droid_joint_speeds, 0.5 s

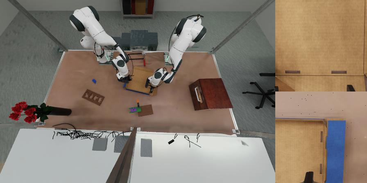R joints 49 18 -4 -123 4 144 55, 406 -109 119, 2 5 -100, -22 -97 -5, 0. L joints -22 28 -11 -122 11 151 62, 485 196 47, 2 -6 -100, -97 22 -3, 88. Camera 854 35 1063, -31 -2 -95, -2 100 -1

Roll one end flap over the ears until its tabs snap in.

[-0.01, 0.05, -0.02, -0.12, 0.01, 0.16, -0.04, 1.00, 0.00, 0.00, 0.00, 0.00, 0.00, 0.00, 0.00, 0.00]
